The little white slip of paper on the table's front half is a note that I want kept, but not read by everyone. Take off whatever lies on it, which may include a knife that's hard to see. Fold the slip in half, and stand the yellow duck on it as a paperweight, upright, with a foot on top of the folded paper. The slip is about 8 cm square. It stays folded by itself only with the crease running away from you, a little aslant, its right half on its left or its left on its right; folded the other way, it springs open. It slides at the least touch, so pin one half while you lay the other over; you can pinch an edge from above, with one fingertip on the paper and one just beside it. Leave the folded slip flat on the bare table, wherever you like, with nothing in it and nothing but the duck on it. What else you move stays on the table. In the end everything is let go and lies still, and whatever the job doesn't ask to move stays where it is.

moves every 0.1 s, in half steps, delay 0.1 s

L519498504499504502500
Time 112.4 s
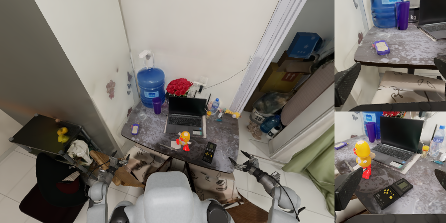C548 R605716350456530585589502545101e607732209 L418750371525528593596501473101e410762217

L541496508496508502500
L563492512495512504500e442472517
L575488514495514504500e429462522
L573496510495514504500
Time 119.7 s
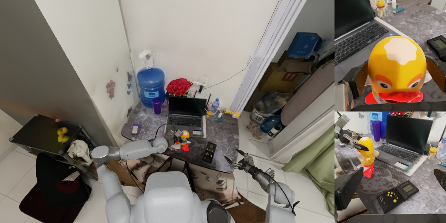C548 R598719354450531581585500552097e611728211 L535746403562557554566500425077e399702339

R394556541492472497492 L420480537e441478456
R393556542494472495488 L405486544e438480449
R393554542495470494492e565458576 L404486545
R392552544495470494488e569454592 L401490548
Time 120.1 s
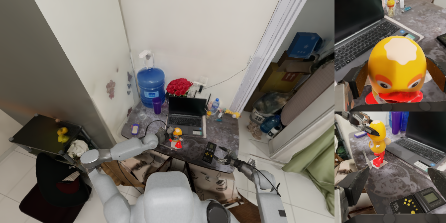C548 R577730363437536569574500567084e622721222 L519744409563556554566499424077e389699331

R396558542492472494492 L402490547
R397556540492472494488 L402490551
R399556542492472494492 L402488554
R399556544490478490488 L404488558
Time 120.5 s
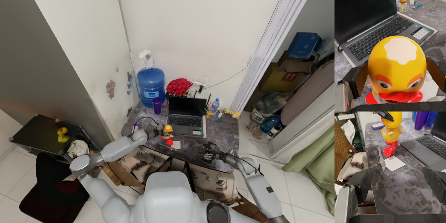C548 R559739371428541555561500579072e634713240 L503744416563556554565499424077e381698322

R401556546489486484492 L404488561
R399556542487490480488 L406488565
R398556539486492479492 L408488569
R399554542487492478488 L420492563
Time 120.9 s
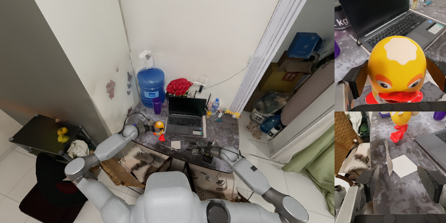C548 R538750380427552544552500586059e640703268 L485744425563556554565499424077e377697317

R399556542487492478492 L431494556
R400556543487492478489 L455510536
R402554544486492475492 L475522524
R402552547488492476488 L494526508
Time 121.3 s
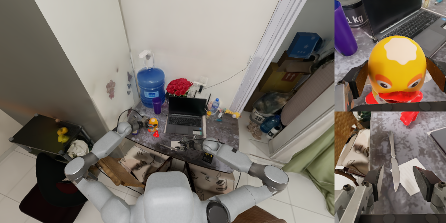C548 R517761389434567534547501588046e634693301 L472745435562556555567500425077e377697317

R403550550488492479492 L499518504
R422554544489496482491e397456613 L500504503
R438552539492498484495e403456590
R475550526498498489500 L500502500502500501524
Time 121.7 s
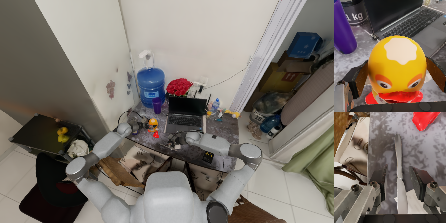C548 R496772397444580523542503591033e613685331 L471749436562555555567500425077e377699317

R492544514 L500502500500500500524
R504530505e488494509 L500502500500502500522
R501512498e489488504 L502498501501502498508
L499498504
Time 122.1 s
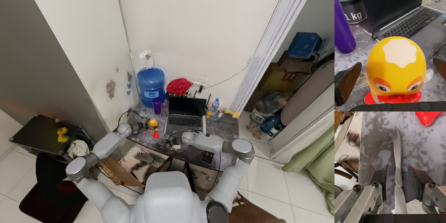C548 R494780400447582523542502591032e606683337 L471749436563555555566500425099e377699317

hold
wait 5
R497504500
R497508500
R497512498
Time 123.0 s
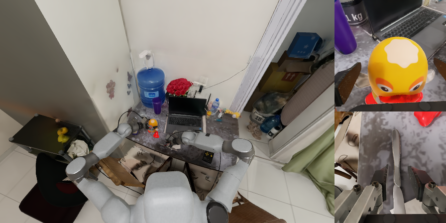C548 R494779400447582523542501591032e606682337 L471749436563555555566500425100e377699317

R498510499e485480506
R498510499e482474507
R503510502
R503512502
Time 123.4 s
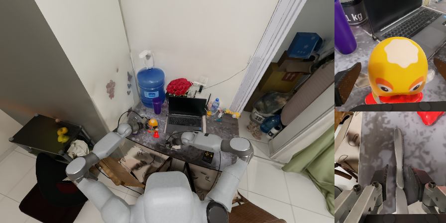C548 R493781399447581523542502591032e604680338 L471749436563555555566500425100e377699317

R500510500
R500512500
R500512500e486488505
R500512500e485486506
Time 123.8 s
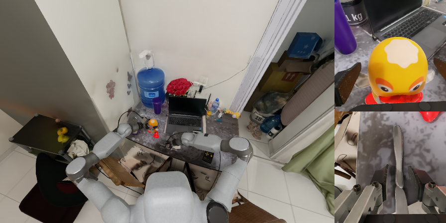C548 R493783399447581523542502591032e603680338 L471749436563555555566500425100e377699317

R502510501
R503510502
R502508501
R500510500
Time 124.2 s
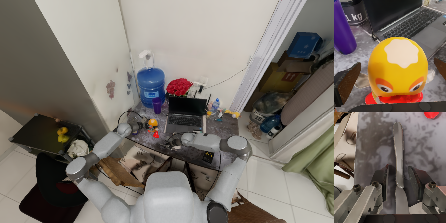C548 R493785399447581523542502591032e602679339 L471749436563555555566500425100e377699317

R500514500
R501514498
R500500500500500500500
R500500500
